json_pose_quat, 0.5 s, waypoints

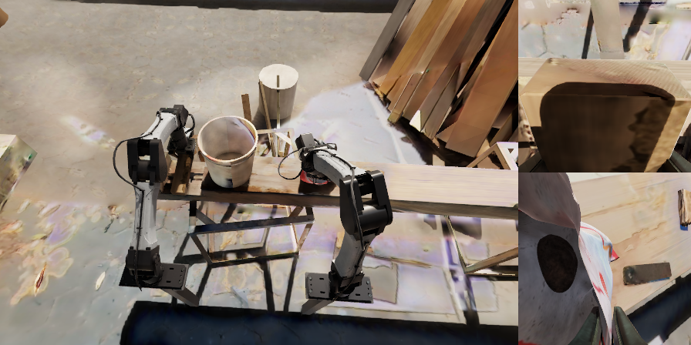R 382 -283 95, 34 -54 -77, -35 -83 42, 10. L 493 308 -3, -1 2 -100, 1 -100 -2, 56. Camera -166 -48 925, 54 3 -84, 6 -100 1
{"right": {"position": [0.382, -0.283, 0.095], "rotation": [0.257, 0.932, -0.130, 0.219], "gripper": 0.010}, "left": {"position": [0.493, 0.308, -0.003], "rotation": [0.008, -1.000, -0.006, 0.003], "gripper": 0.056}}

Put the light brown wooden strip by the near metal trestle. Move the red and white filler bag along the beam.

{"right": {"position": [0.390, -0.289, 0.092], "rotation": [0.290, 0.912, -0.158, 0.245], "gripper": 0.000}, "left": {"position": [0.470, 0.300, -0.043], "rotation": [-0.001, -0.998, -0.002, 0.069], "gripper": 0.015}}
